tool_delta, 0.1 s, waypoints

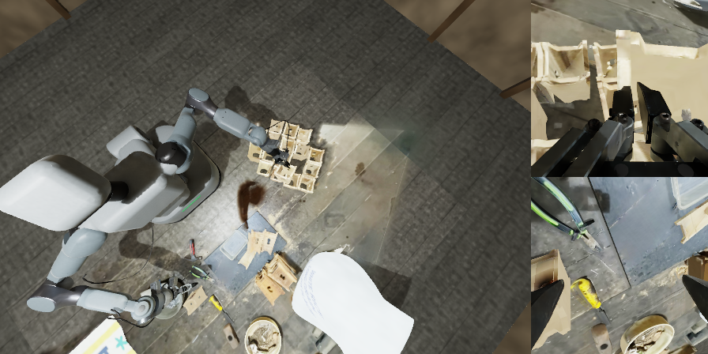R -450 1198 -464, 41 91 -4, 83 -35 43, 101. L 153 1106 257, 65 62 -44, -47 -13 -88, 7. Camera 1449, 0 98 17, 100 0 0

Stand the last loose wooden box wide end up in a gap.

R460443492518489485501 L517438516512492496493
